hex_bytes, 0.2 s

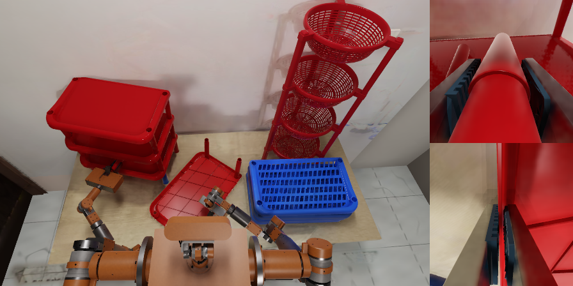R 34 1417 496, 15 97 21, -81 0 59, 3. L -506 1209 675, 29 22 93, 96 0 -30, 28. Camera 1444, 1 83 56, 100 -2 0

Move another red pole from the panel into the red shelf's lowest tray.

800800800800800800FFF7446EE9BE8FA8C57E8CE5
